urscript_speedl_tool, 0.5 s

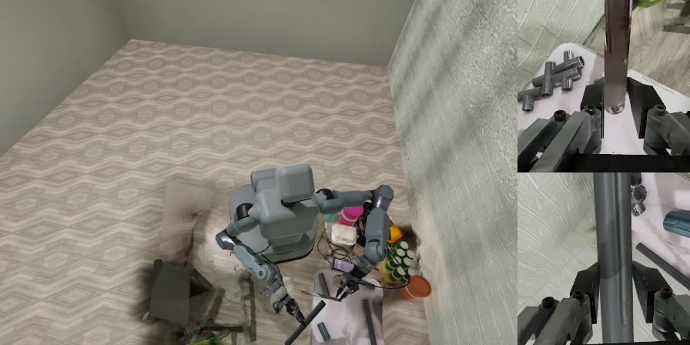R 226 1490 230, 65 33 -68, 26 74 61, 28. L 395 1410 324, -53 65 -54, -40 36 84, 19. Camera 1915, 0 78 62, 100 0 0

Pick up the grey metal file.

speedl(in_tool([-0.009, 0.007, 0.014, -0.01, -0.06, -0.12]), a=5) # right
rq_move(255) # right
speedl(in_tool([-0.149, 0.045, 0.017, 0.29, -0.31, -0.74]), a=5) # left
rq_move(255) # left
